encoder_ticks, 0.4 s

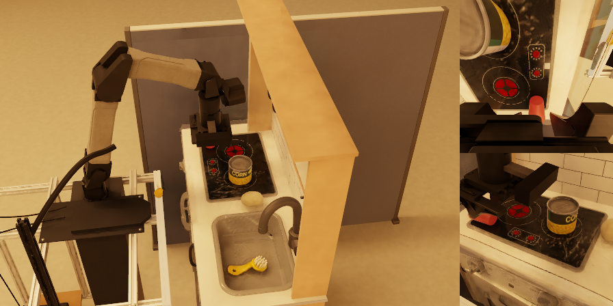R joints 10 104 83 -65 -7 102, 338 127 115, 2 14 -99, -100 2 -2, 62. Camera 229 -1079 1074, 11 75 -65, 99 -14 0
2164,3236,2987,1303,1964,3203,62

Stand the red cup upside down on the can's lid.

2165,3267,2968,1327,1961,3192,62
